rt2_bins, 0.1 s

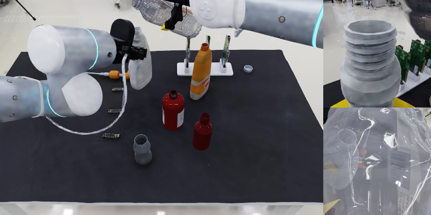R 847 -18 290, 38 42 -82, 91 1 42, 73. L 816 67 195, 71 -48 -51, -57 -82 -1, 33. Camera 116 19 689, 67 -2 -75, -5 -100 -2

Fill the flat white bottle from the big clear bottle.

0 126 132 132 147 133 128 160 128 128 128 128 128 128 255
